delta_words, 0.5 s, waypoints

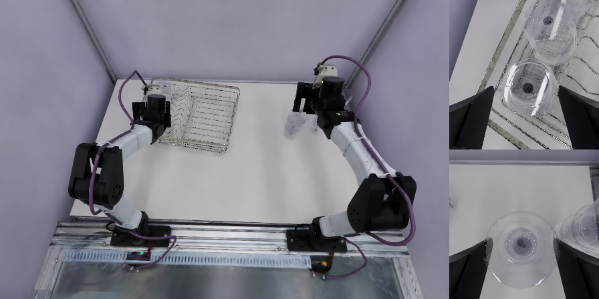R 302 657 584, 1 46 89, 100 2 -2, 82. L -293 768 584, -40 52 76, 92 28 29, 82. Camera 889, 0 87 50, 100 -1 0

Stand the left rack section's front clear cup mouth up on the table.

R up 1 tipaway 0 close 14 L right 4 up 2 away 6 tipaway 1 cw 1 close 1
